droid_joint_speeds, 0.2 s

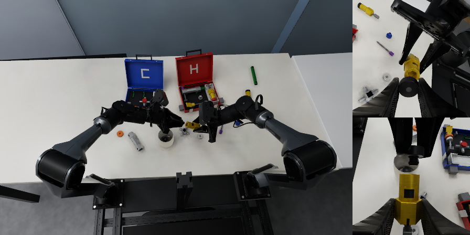R joints 17 78 -40 56 52 -105, 205 -76 163, 7 68 -73, 100 -7 3, 33. L joints -23 81 -47 -74 53 78, 214 -5 195, -4 -89 -46, -89 -18 42, 24. Camera -153 26 922, 47 -3 -88, -5 -100 0

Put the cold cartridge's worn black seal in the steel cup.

[0.00, 0.00, 0.00, -0.01, 0.00, 0.00, 0.82, -0.01, 0.01, -0.01, -0.01, -0.01, 0.00, 0.90]
